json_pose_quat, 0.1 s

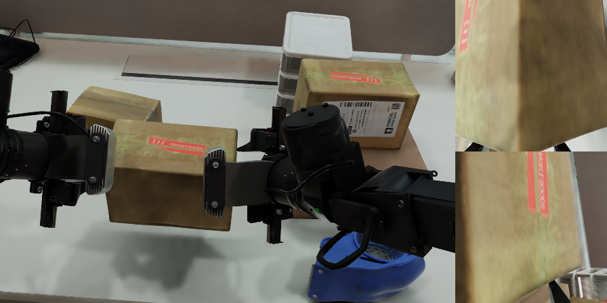R 331 -6 170, 69 52 -50, 58 0 81, 45. L 330 188 164, 54 -58 -61, -73 2 -68, 45. Camera -117 10 623, 73 1 -69, 5 -100 3
{"right": {"position": [0.331, -0.006, 0.170], "rotation": [0.141, 0.519, 0.693, 0.480], "gripper": 0.045}, "left": {"position": [0.330, 0.188, 0.164], "rotation": [0.045, -0.543, 0.713, -0.441], "gripper": 0.045}}

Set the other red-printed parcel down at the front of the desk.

{"right": {"position": [0.302, -0.009, 0.155], "rotation": [0.133, 0.513, 0.696, 0.484]}, "left": {"position": [0.306, 0.163, 0.151], "rotation": [0.037, -0.529, 0.710, -0.464]}}
